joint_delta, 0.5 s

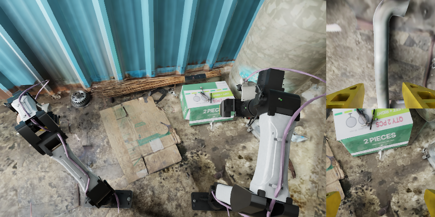R joints -14 76 98 -83 -7 -12, 276 -276 320, 50 -1 -87, 0 -100 1, 94. L joints 48 139 122 -71 2 25, 324 585 48, 5 2 -100, 40 -92 0, 41. Camera -92 15 855, 57 -1 -82, 2 -100 3

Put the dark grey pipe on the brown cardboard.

L496526518505499497499
